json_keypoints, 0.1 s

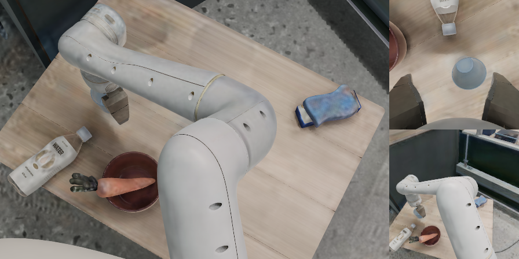R 597 227 122, -3 5 -100, 70 71 1, 104. Camera 150 -72 1332, 32 7 -94, 21 -98 0
{"arm": {"points": [600.5, 221.3, 241.7, 553.8, 182.9, 121.0, 640.7, 270.9, 122.8]}}

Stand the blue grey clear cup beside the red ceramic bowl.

{"arm": {"points": [626.0, 241.5, 233.3, 584.1, 196.2, 113.0, 667.1, 288.5, 113.5]}}
